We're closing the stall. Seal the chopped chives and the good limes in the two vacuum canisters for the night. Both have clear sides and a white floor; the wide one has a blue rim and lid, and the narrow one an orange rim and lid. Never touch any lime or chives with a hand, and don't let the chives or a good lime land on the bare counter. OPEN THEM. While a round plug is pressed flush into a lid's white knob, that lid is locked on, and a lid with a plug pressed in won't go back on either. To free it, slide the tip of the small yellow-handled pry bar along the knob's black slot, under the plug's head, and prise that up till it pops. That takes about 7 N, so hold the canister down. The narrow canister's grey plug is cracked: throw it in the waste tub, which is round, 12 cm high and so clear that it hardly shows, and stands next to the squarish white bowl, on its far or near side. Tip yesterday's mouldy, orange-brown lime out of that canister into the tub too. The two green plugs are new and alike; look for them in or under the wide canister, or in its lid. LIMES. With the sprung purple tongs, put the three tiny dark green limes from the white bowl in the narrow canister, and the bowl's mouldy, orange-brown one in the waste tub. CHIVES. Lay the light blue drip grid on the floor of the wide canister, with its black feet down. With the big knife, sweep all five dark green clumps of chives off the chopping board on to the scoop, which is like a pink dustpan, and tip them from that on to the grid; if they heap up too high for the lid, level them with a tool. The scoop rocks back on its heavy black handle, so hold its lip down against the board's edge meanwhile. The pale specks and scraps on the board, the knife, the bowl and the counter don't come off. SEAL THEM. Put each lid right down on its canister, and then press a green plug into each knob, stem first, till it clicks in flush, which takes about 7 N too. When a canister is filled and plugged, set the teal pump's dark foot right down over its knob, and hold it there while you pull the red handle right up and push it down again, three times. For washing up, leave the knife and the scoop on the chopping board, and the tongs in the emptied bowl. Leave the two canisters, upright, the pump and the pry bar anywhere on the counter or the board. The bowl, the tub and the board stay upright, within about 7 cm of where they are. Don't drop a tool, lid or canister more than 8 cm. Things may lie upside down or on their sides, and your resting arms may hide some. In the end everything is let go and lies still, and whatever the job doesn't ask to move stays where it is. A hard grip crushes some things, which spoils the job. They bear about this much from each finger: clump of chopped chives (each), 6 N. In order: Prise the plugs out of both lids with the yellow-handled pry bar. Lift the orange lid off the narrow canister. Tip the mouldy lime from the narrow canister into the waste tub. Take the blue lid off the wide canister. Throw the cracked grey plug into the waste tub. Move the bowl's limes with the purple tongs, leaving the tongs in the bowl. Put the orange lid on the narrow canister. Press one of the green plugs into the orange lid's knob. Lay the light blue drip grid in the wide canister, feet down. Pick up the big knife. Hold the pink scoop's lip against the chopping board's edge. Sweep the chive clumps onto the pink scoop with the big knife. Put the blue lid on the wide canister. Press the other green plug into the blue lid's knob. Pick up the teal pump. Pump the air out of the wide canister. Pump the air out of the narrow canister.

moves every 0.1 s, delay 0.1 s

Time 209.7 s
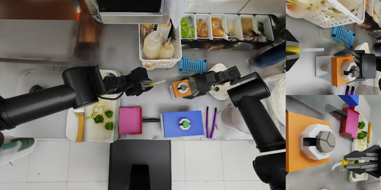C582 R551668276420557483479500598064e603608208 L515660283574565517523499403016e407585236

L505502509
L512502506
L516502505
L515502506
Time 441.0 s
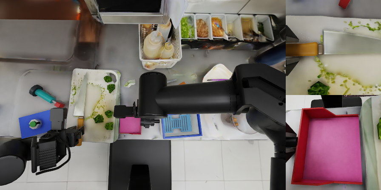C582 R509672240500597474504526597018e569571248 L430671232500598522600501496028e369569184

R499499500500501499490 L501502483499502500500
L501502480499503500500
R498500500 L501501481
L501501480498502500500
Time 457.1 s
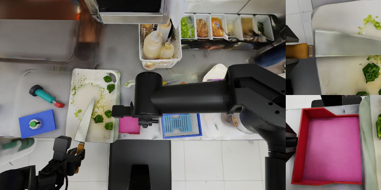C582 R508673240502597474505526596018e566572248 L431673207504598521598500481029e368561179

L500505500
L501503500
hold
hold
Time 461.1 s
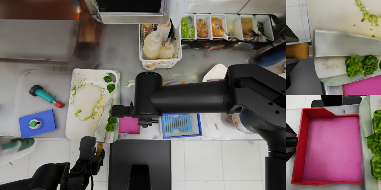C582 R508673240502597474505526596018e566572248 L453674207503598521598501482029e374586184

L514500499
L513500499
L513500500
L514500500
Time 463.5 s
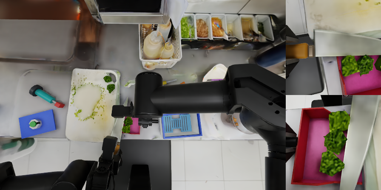C582 R508673240502597474505526596018e566572248 L472675206503598521598500482029e386606188

L504501501e503502508
L502500501
hold
hold
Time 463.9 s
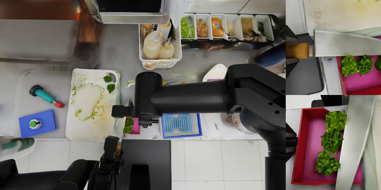C582 R508673240502597474505526596018e566572248 L474675206504598521598500482029e387607190

hold
L496499501
L492497501
L489496501
L489496501
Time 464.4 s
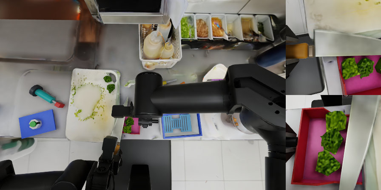C582 R508673240502597474505526596018e566572248 L472675206504598521598500482029e385605190

L488494502
L488491503
L488490504
L488490504
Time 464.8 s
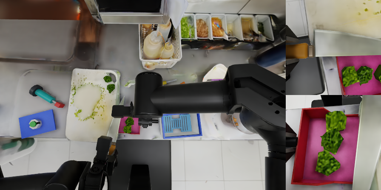C582 R508673240502597474505526596018e566572248 L467672207504598520598500482029e382600189

L488490504
L489490504
R501498501500500501490 L489491506500501501490
R501496502500500502490 L490493509500503501490
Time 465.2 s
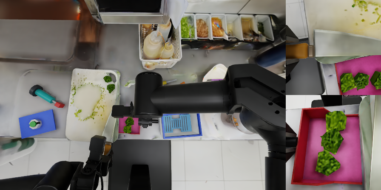C582 R508673240501597474505526596018e567572248 L463669208503598520598500482029e378594189

R501494503500500503490 L490493513501503500490
R502493504500500503490 L490493513500503500490
R502493504500500503490 L489493513500503501490
R502493503501500503490 L489493514501503501490
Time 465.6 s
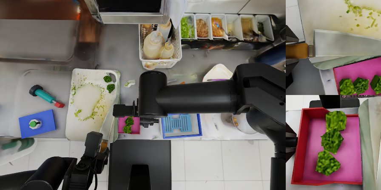C582 R508671240497596474504526596018e570570247 L459666211504598518597500477029e376589190

R502495502 L493495509
R502497506 L493496510501502500490
R501499509 L493496510500504500490
R502499511 L489496515501504501490
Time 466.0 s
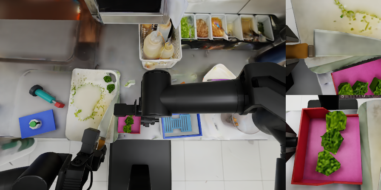C582 R508669241495596474503526597018e572569247 L457665214505598518596500473029e374585190

R502499510 L490496515500504501490
R501499511 L489495515500504501490
R501500511 L490495516501504501490
R502500508e501504499 L492497512
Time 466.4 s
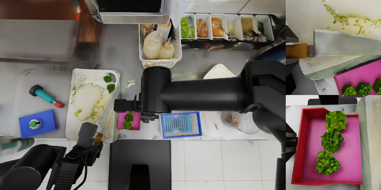C582 R508669245495596474503526597018e571568248 L453663219505598517594501467029e373581192

R502500508e502504499 L493497512500502500490
R501500506 L492496512499504500490
R502500508 L489495516501504501490
R501500509 L490496515501504501490
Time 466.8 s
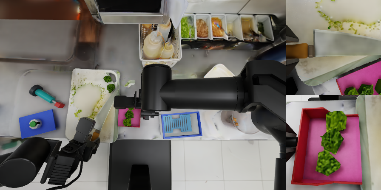C582 R508669248495597474503526597018e571569247 L450662223505599516592501462029e373579193

R502500510 L490496514500504501490
R502499509 L490495515500504501490
R502499509 L490495515501503501490
R501500508e501504499 L492496513501503500490
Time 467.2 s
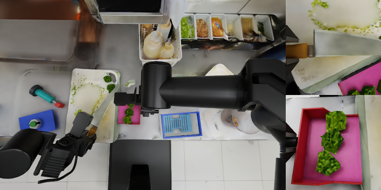C582 R508669251495596474503526597018e570568248 L447661228505599515590502456029e372577194

R502500509e501505499 L492497512500503500490
R502501508 L490497514500503501490
R503501510 L490496515500504501490
R504501510 L491496514500504500490
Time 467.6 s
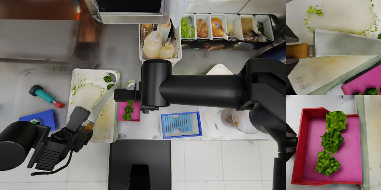C582 R509669255495597474503526597018e570569248 L443660232505599514587502451029e372575195

R503500511 L491496515500504500490
R503500511 L491496515500504501490
R503500508 L494496512
R503502507500500498490e498505500 L494497511501503500490
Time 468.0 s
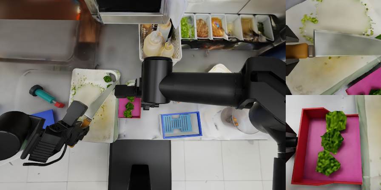C582 R509669258495596474503526597018e569568248 L440659237506599513584502446029e373575197

R503503506500500497490e494507500 L492498512500504500490
R501504503499501496490 L491498515500504501490
R501504504500500496490 L491497515500504500490
R502504505500500496490 L492497514500504500490e501495506
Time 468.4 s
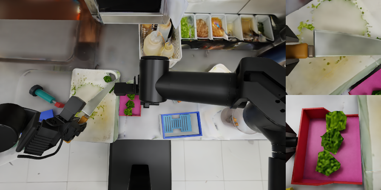C582 R509670261499597474504526597018e566570248 L437659241506599511581502441029e373575198

R502503502 L491498514501503501490
R502503501 L491498514501504501490
R502503501 L491498513500504500490
R502504500e501508498 L491498514500504500490
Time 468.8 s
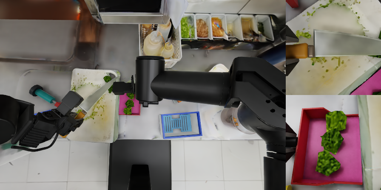C582 R509671262501596474504526596018e564570248 L434658246506599511577502436029e374574200

R502504500e502509498 L491498514500504501490
R502504499 L492498514500504501490
R503504499 L492498514500504500490
R503504499 L492498514500503500490
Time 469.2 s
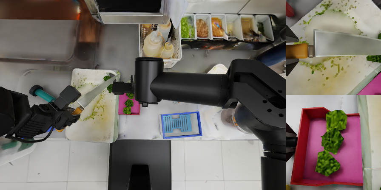C582 R508672262501597474504526596018e564572248 L430658251506599509573502431029e374574202

R503503499 L491498514500503500490
R503504500 L492498514500504500490
R502504500 L491498513500504501490e501492506
R503504500 L494498510500503500490e500491506
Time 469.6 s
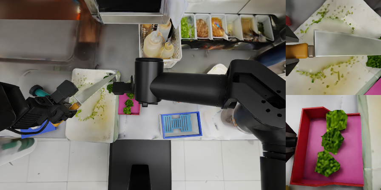C582 R508672262501596474504526596018e564573248 L427658256506599508569502427029e375574204

R503503500 L492497512500503501490
R503502500 L490498513500504501490
R503502500 L491499512500504500490
R503502500e503506498 L492499512500504500490
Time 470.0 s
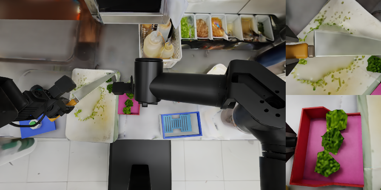C582 R508673262501596474504526596018e563573248 L423658260506600507564502424029e375572206

R503502500e503506498 L491499512500504501490
R502501498 L492499512500504501490
L492499512499504500490
L493499510
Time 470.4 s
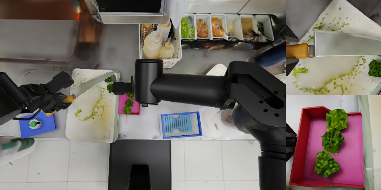C582 R509673262501597474505526596018e564574247 L420658265506600506559501420029e376571207

L493499510500503501490
L492499512500504501490e501491505
L492499512500504500490e501491505
L489497515500504501490
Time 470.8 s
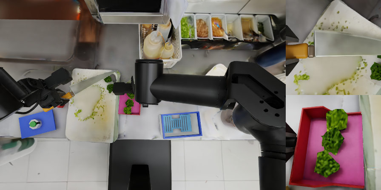C582 R509673262502596474505526596018e564574247 L417659269506600504555501416029e376569209

L490498513500504501490
L492499511500503500490
L493499509500502500490
L493501509500502500490
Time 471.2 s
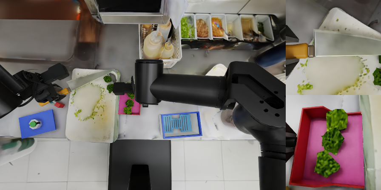C582 R509673262502596474505526596018e564574247 L414658273505600504550501414029e377568210

L494502508500503500490
L494502507
L495502507500502501490
L496502507
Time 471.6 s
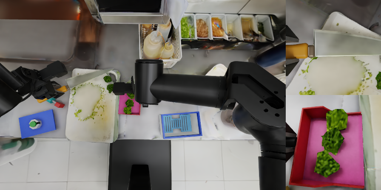C582 R509673262502596474505526596018e564574247 L411659277505600504547501412029e377567211

L497502506499502500490
L496501505
L496501505500501500490
L496501505
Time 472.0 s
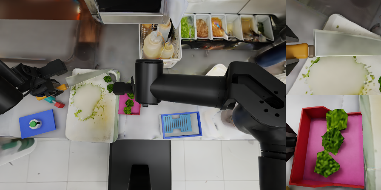C582 R509673262502596474505526596018e564574247 L410660279505600503545500411029e378568212

L498500503
L499501501
L500503501
L500504500
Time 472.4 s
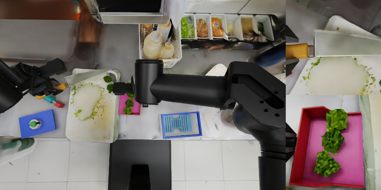C582 R509673262502596474505526596018e564574247 L410660280505600503545500410029e378568213

L500505499
L500506499
L500506499
L500506499
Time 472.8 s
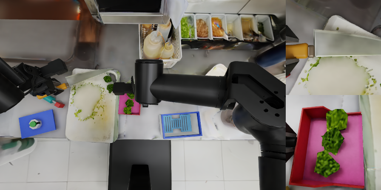C582 R509673262502596474505526596018e564574247 L410662280505600503545501410029e378568213

L500506499
L500505499
L500503499
hold
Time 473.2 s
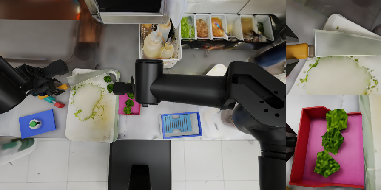C582 R509673262502596474505526596018e564574247 L410664280505600503545501410029e379569213

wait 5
R502499501500499500490
R504497501500498499490
R506497503
R506496503501498498490
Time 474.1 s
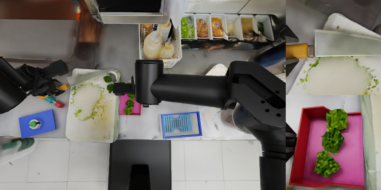C582 R510673262502596473503527596018e564574248 L410664280505600503545500411029e379569213

R503499501501499495490
R500500500500499491490
R497501499500499494490
R497502502
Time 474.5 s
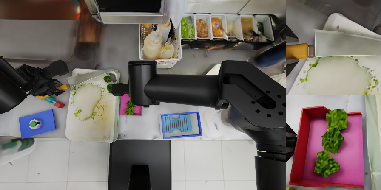C582 R510672261510596473504527596018e560573248 L410664280505600503545500411029e379569213

R499502502
R498503500
R499502500
hold
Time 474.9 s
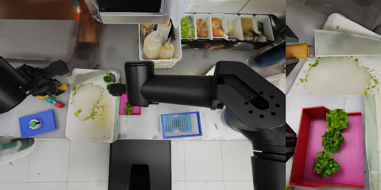C582 R510673262511596474504526597018e558573248 L410664280505600503545500411029e379569213

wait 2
R498501500 L502501494
R498501500 L504502489
R497501499 L505502485500499499490
R498501499 L503501489
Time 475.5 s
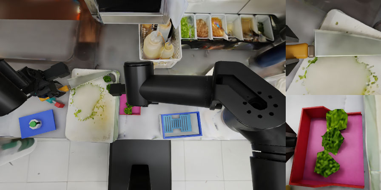C582 R509673262511596474504526597018e557573248 L411665277505600503545500411029e378569212

L502502489500498500490
L504502487
L506502485500499499490
L504501489
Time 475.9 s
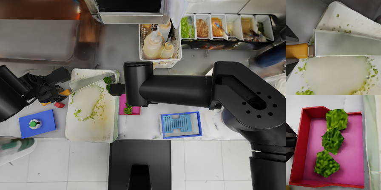C582 R509673262511596474504526597018e557573248 L412665272506600504547501412029e377569210

L502502489500498500490
L504502487
L505502485500498499490
L504501489
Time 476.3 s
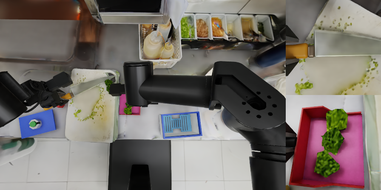C582 R509673262511596474504526597018e557573248 L414666268507600505549501413029e376569207

L502502489
L504502487500499500490
L505502485500498499490
L504501489
